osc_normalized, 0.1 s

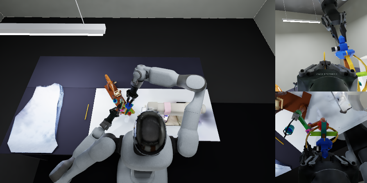R 339 123 350, -37 30 -88, -58 -82 -3, 19. L 370 179 297, 80 -57 18, -54 -82 -21, 3. Camera -170 42 1427, 50 1 -87, 1 -100 0

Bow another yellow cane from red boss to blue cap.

[0.000, 0.000, 0.000, 0.000, 0.000, 0.000, 1.00, -0.014, -0.014, -0.006, 0.117, -0.081, -0.001, 1.00]
